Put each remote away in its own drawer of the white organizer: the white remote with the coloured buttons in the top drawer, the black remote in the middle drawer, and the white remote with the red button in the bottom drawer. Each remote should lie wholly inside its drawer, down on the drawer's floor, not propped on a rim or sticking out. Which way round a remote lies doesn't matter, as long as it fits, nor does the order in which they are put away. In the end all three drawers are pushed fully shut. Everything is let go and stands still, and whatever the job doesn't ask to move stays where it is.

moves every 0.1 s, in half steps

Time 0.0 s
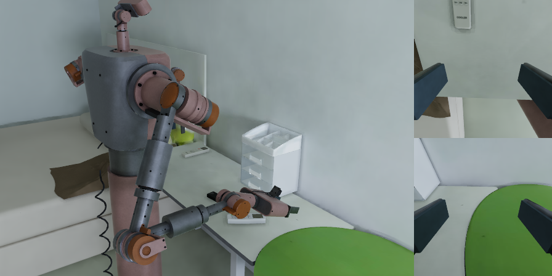C521 R571671547574538555559500419078e457642448 L463667727503600501562499421078e409648696

L510504493500504500500e502500497
L541516475500518497500e510500493
L575530446498536496500e519502484
L605544413498550493500e529502474
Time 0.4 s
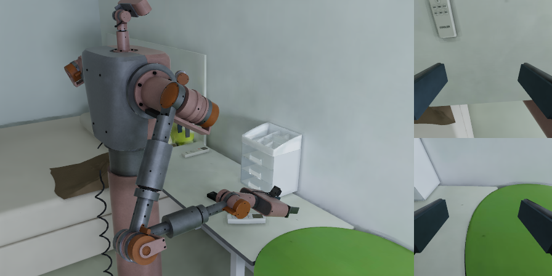C521 R571671547574538555559500419078e457641448 L473672719505600500546498411078e412648693

L626556382496560492500e535502466
L634564350496568489500e542500461
L631566321497576488500e543500455
L619564300497578488500e547498450
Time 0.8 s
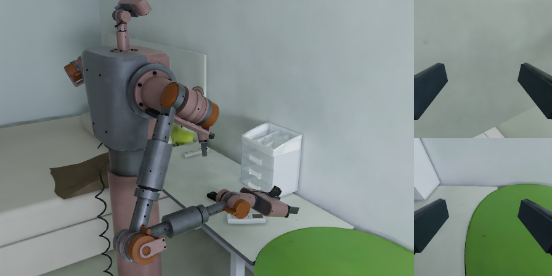C521 R571671547574538555559500419078e457641448 L500685687511599494495494400078e419648685

L602562287497576488500e548494449
L580556285498574486500e543494449
L560550295498570486500e539492452
L541540318498560486500e533492455
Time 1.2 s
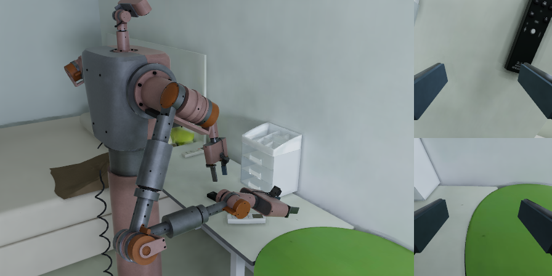C521 R571671547574538555559500419078e457641448 L515697644516598485444497417078e428647675

L525532349500548487500e526492462
L515522386500536490500e520492473
L506512432499522494500e512494484
L502504474498508499500e505498494
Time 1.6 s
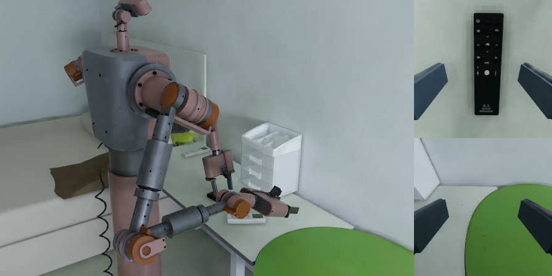C521 R571671547574538555559500419078e457641448 L518701624517597481427500432078e432646669

L502500494
hold
hold
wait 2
L500510497500500500492
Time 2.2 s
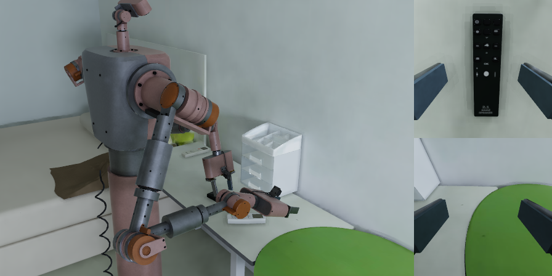C521 R571671547574538555559500419078e457641448 L518701624517597481427500432076e431646669

L495522496500500500492
L492528497
L491528496500502500500
L494528498
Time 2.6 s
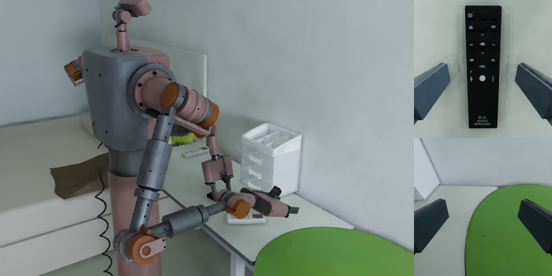C521 R571671547574538555559500419078e457641448 L517706622518596480426500433072e430648668

L498528499e488512483
L500518500e490510483
L498510499
L500508500
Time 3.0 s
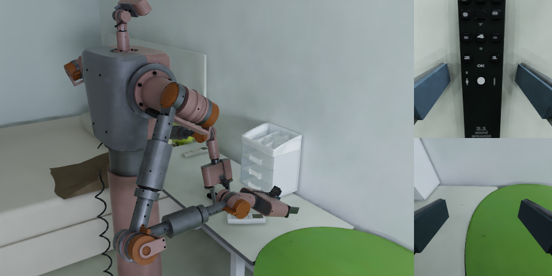C521 R571671547574538555559500419078e457641448 L516710623517597481426500433072e428649667

L500504500500500500460
L500502500500500500460
L500500500500500500460
L500500500500500500461
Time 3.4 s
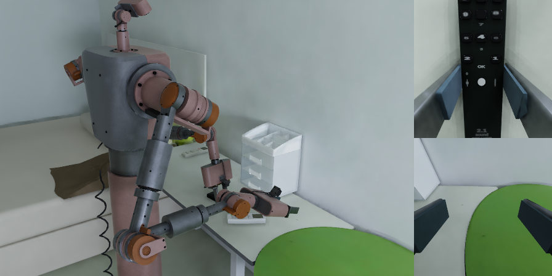C521 R571671547574538555559500419078e457641448 L516711623517597481426500433040e428649667

L500500500500500500462
L500500500500500500462
L499470504
L500438510
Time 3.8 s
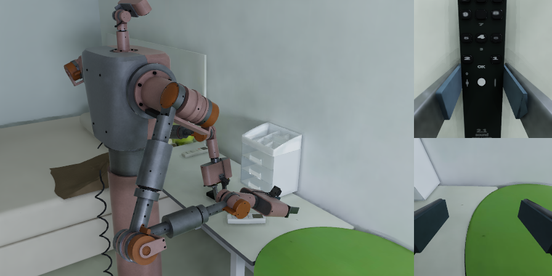C521 R571671547574538555559500419078e457641448 L516707624517597481426500433040e428649668

L496430542504502495490
L492436571506506492490
L488440586507506490490
L487442590506504492490
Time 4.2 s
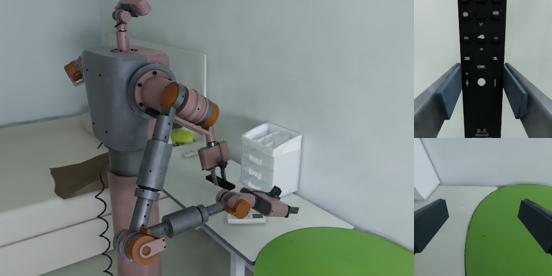C521 R571671547574538555559500419078e457641448 L514694637521596484424506436040e426647677

L489442589506504492490
L489442589506504492490
L487442588506506492490
L487442590507504490490
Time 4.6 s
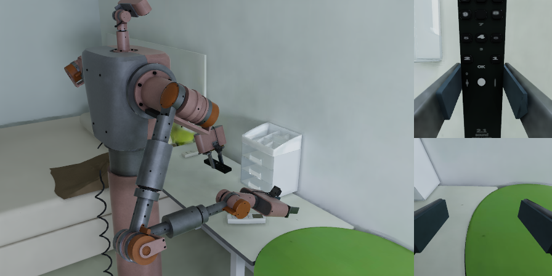C521 R571671547574538555559500419078e457641448 L511682655526596487422513439040e423645690

L487442590507504490490
L486442589506504492490
L487440588506504492490
L487440588506504492490
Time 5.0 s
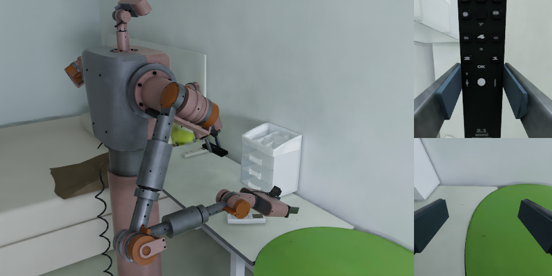C521 R571671547574538555559500419078e457641448 L509670674532594490420521443040e418641701

L493466552504502495490
L500490517
hold
hold
hold
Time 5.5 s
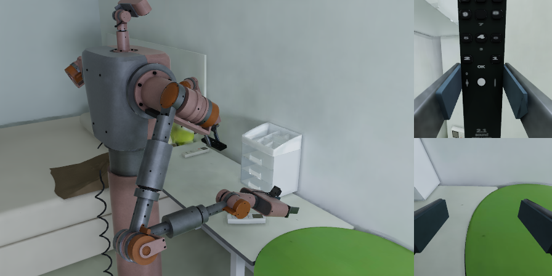C521 R571671547574538555559500419078e457642449 L508667679533594491421522444040e417639705

R491506528499500502473
R483512557499500502473
R479510569500500503492
R479510569
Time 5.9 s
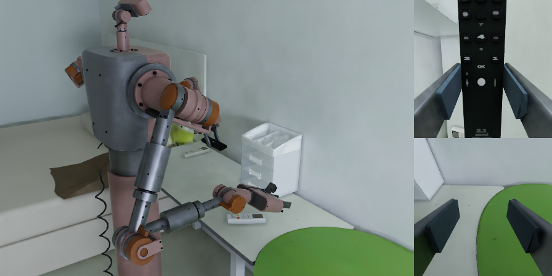C521 R568673557574539554559499419052e453647460 L508667679533594491421522444040e417639705

R479512569500502503500
R477512568e465518586
R477510568
R479512569500500503500
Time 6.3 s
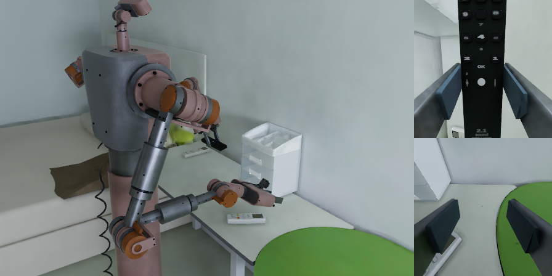C521 R564676571574541553558500419052e447650476 L508667679533594491421522444040e417639705

R479512569499500504500
R479510569
R479510569499502502500
R477512568
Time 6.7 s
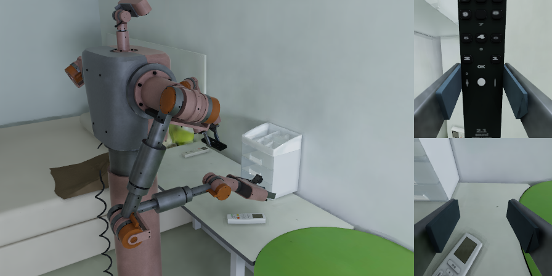C521 R559679585574543552558499418052e442650491 L508667679533594491421522444040e417639705

R477512568500500503500e501504546
R479512569499500504500e511508538
R479508569
R477510570
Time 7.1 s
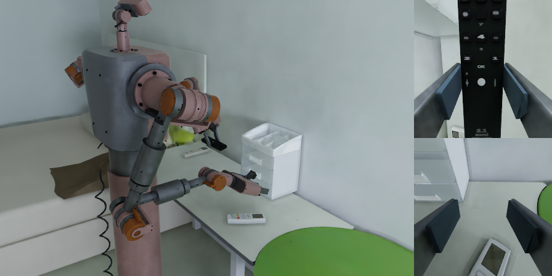C521 R555682598573545551558500418052e442651502 L508667679533594491421522444040e417639705

R479512569500500503500
R479512569498500503500e535520524
R479510569e543524519
R477508570497498500500
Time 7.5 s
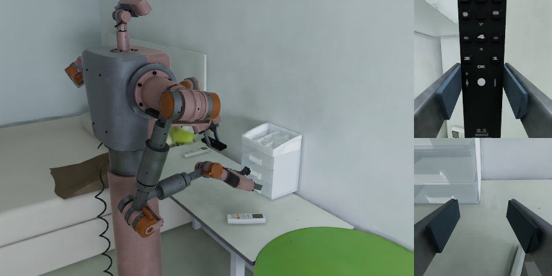C521 R550685612573547551557501418052e447653509 L508667679533594491421522444040e417639705

R479510569
R479510569e552522527
R479510569497498500500e558522529
R481508563
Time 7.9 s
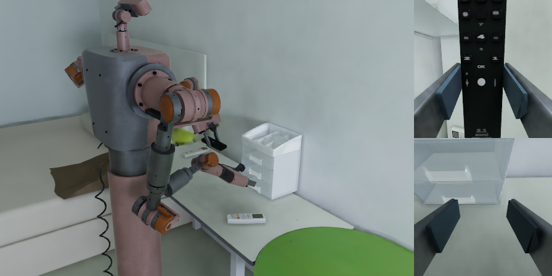C521 R546688626572548550557501418052e456657515 L508667679533594491421522444040e417639705

R489502542
R489504534497500500500e542514514
R489506534e549516514
R490502533
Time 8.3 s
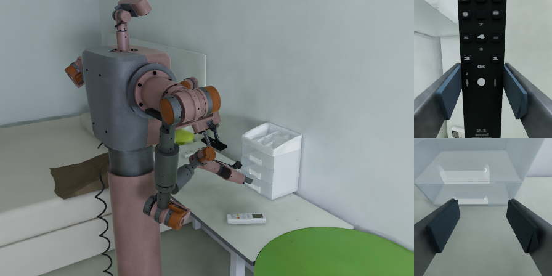C521 R544689634572549550557501418052e463659519 L508667679533594491421522444040e417639705

R492504524
R493504520e540510507
R494502518e553514502
R498500516
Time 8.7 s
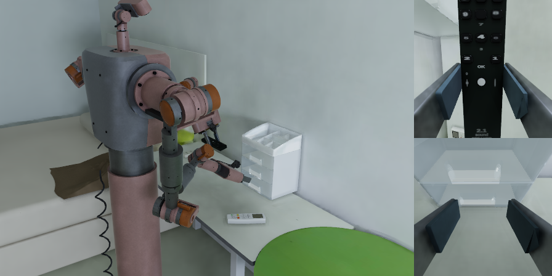C521 R542689638572549550557500418052e470660521 L508667679533594491421522444040e417639705

R496500515499500502500
R496502512e540508507
R496500515e555510503
R500498510
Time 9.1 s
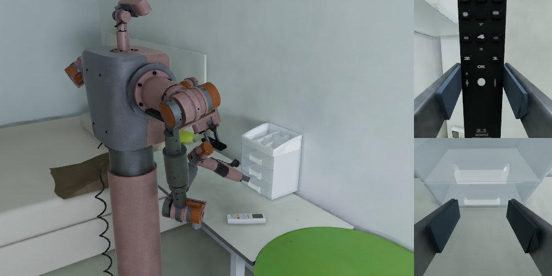C521 R541690640571550549556501417052e476661523 L508667679533594491421522444040e417639705

hold
hold
hold
R522506514
R541510528
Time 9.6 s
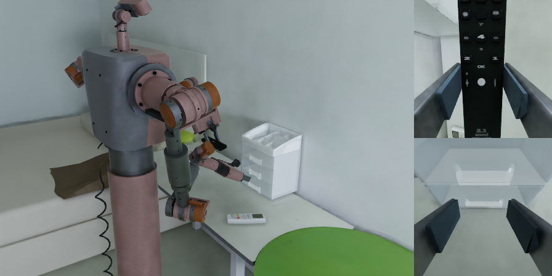C521 R544691642571550549557500418052e479661524 L508667679533594491421522444040e417639705

R546508535e569498531
R546506535e579496531
R540500527
R532498521
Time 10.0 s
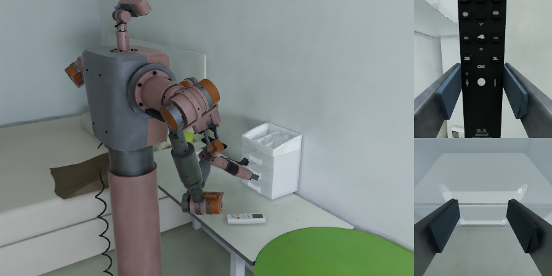C521 R552692648571550549557501418052e490660530 L508667679533594491421522444040e417639705

R516498512500500500522e532496511
R505500504500500500522e523498502
R499498502500500497506
R500498500500500500506
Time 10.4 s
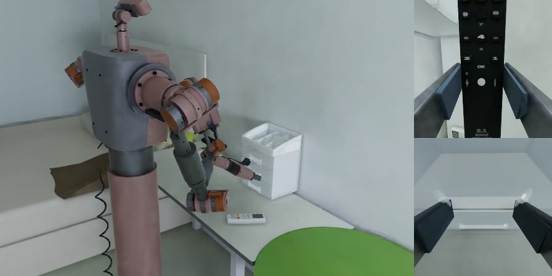C521 R554692649571550549556501417066e494660531 L508667679533594491421522444040e417639705

R499500502500500500506
R490500493498500499506
R476500485500500500506
R459502472500500500506e500510470
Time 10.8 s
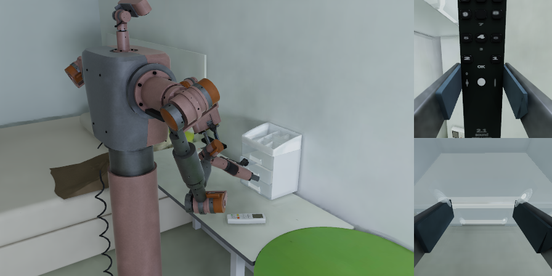C521 R551692647571550549556501417066e492660529 L508667679533594491421522444040e417639705

R445500464500500500506e499512462
R459500472500498500506
R459500472500498500506
R448500463500500500506
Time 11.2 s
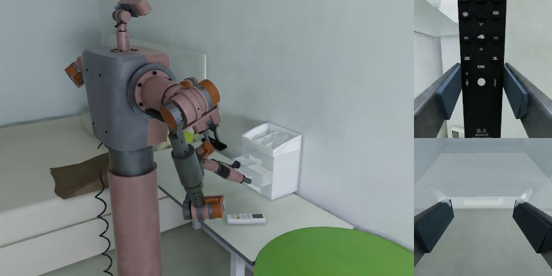C521 R541692640571550549556501417066e491663522 L508667679533594491421522444040e417639705

R456502472500500500506e498506476
R458500473500500500506e504506478
R452498467498500499506
R465500476500500500506
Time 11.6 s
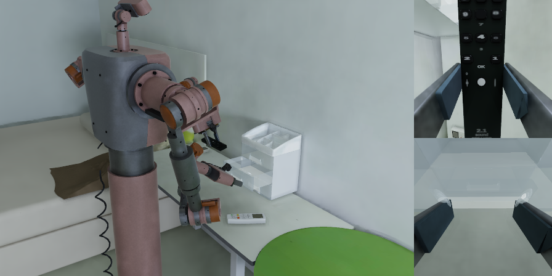C521 R532692634571551549556501417066e488664517 L508667679533594491421522444040e417639705

R476500485500500500506
R476500485500500500506e502502487
R483500490500500500484e509502492
R494502495500498500484
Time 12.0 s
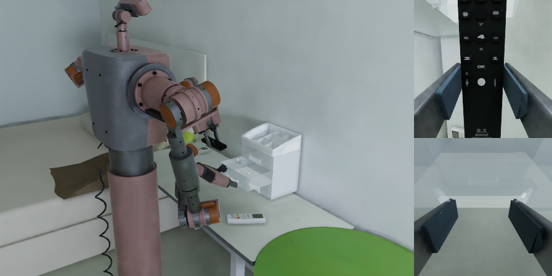C521 R528692632571550549556501417054e488664515 L508667679533594491421522444040e417639705

R500500500500500500495
hold
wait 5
R474478481
R446456462
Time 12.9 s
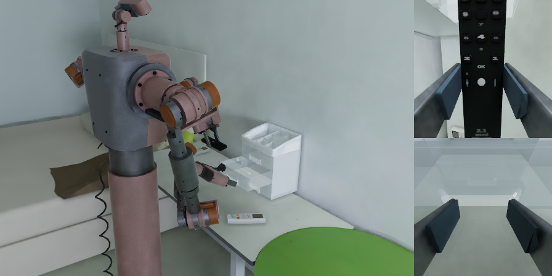C521 R525689629572550548556500417052e487664513 L508667679533594491421522444040e417639705

R460470477
R488494493
hold
hold
L515504484e514498491
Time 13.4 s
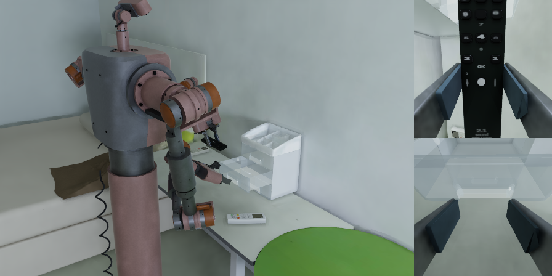C521 R521687627571550549557501418052e484664511 L508667678533594491420522444040e419638704

L554514438496500502490e552492467
L596520385e591480438
L617518350e615466416
L612510339e614456408
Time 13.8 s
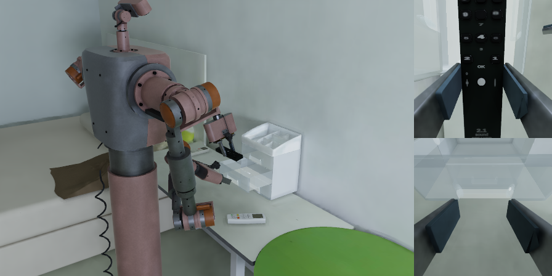C521 R521687627571550549557501418052e484664511 L528671654532594489421520443040e434634692

L592502364504504498490e595454416
L557496410504504498490e560466443
L523496462e526484475
L505498494
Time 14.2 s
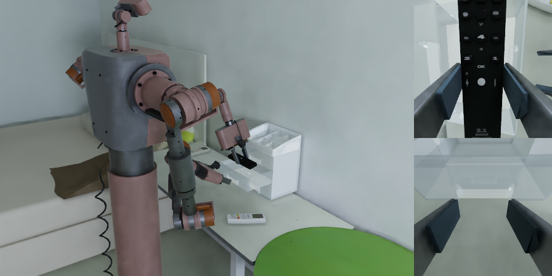C521 R521687627571550549557501418052e484664511 L538671638533594490419522445040e446628682

hold
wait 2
L503512502
L505524504
L505528504
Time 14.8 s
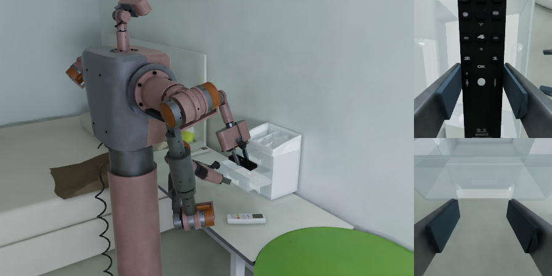C521 R521687627571550549557501418052e484664511 L539673638533594490420522444040e446629681

L505528504
L505528504e493516482
L503520502e493516482
L503522502
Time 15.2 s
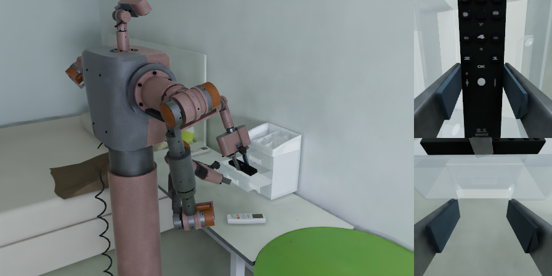C521 R521687627571550549557501418052e484664511 L539679640532594491420522445040e444632680

L505526504
L505528504
L505528504
L505528504
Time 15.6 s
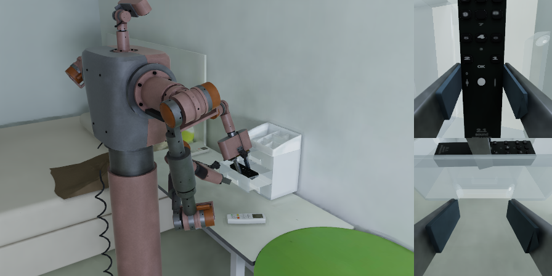C521 R521687627571550549557501418052e484664511 L541684640533594490420522445040e443633679

L503520502e496512485
L503520502e495512484
L504526501
L503516500500500500514
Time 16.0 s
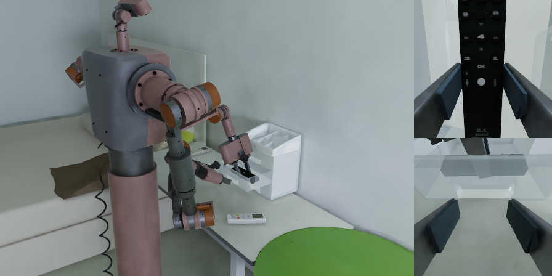C521 R521687627571550549557501418052e484664511 L541689641532594491420522445042e443634677

L500504500502500501513
L500500500500500500507
hold
hold
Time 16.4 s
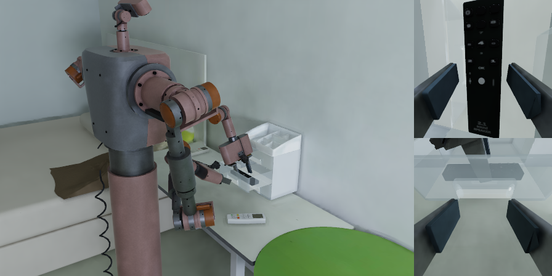C521 R521687627571550549557501418052e484664511 L541689641532594491420522445053e443634677

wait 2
L494464495
L486428489
L485416494
L482414497
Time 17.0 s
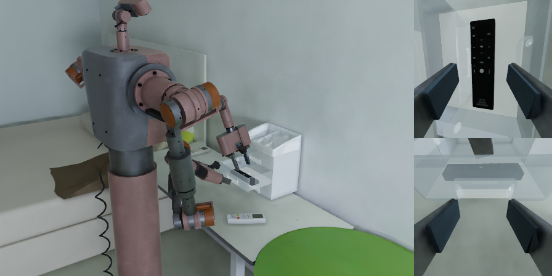C521 R521687627571550549557501418052e484664511 L538676640532594491420522445053e444632679

L470422527
L457432558
L452438571501500498526
L451442576501500498526
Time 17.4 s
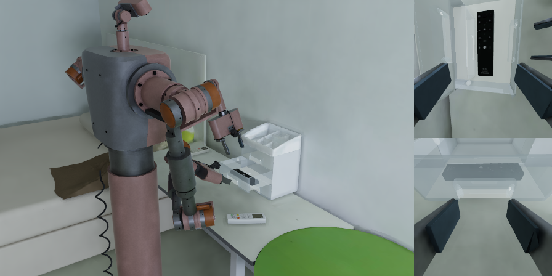C521 R521687627571550549557501418052e484664511 L529662650533594491420523445074e441631687

L451442576500500500508e475482571
L450442577e473478572
L471466546
L492490514
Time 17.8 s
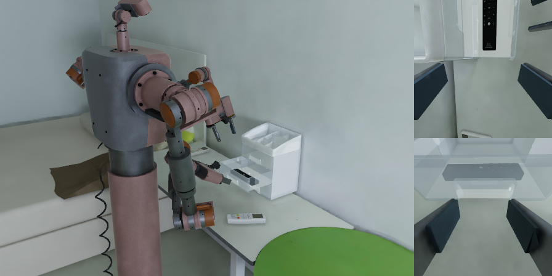C521 R521687627571550549557501418052e484664512 L522653663533594491420522444078e437628698

hold
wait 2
R519502514
R538504529
R546502532
